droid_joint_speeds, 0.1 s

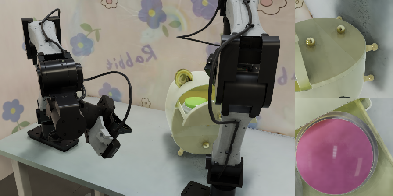R joints 21 64 85 -93 4 13, 178 -253 274, 30 5 -95, 13 -99 -1, 88. L joints -123 113 98 -75 -59 12, -85 -83 204, 71 -47 -52, -31 45 -84, 0. Camera -587 -455 549, 78 49 -39, 53 -85 0

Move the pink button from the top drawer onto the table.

[0.00, 0.00, 0.00, 0.00, 0.00, 0.00, 0.09, 0.00, -0.01, 0.01, 0.00, 0.02, 0.04, 1.00]
